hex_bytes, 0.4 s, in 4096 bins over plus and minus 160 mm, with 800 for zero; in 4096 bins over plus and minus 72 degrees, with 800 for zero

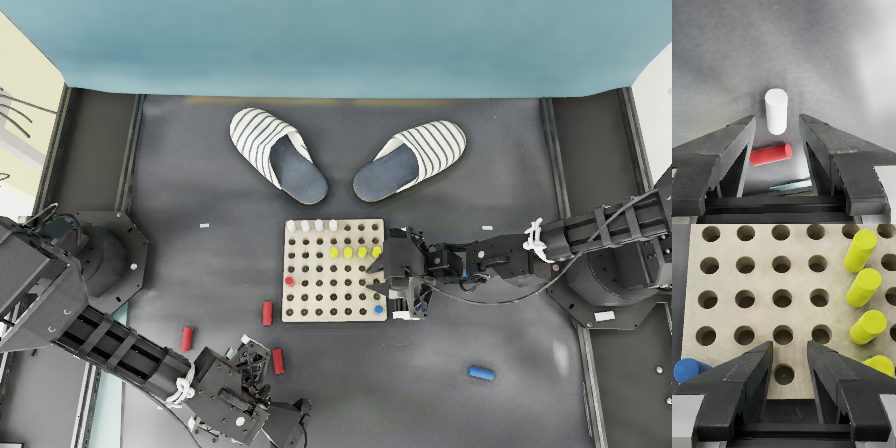R 57 754 134, -71 70 1, 1 0 100, 21. L -201 753 -26, -40 89 24, -52 0 -86, 27. Camera 783, -1 95 30, 100 1 0

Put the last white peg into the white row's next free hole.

80080A800800800800AAC82180684D7FF7EB805925
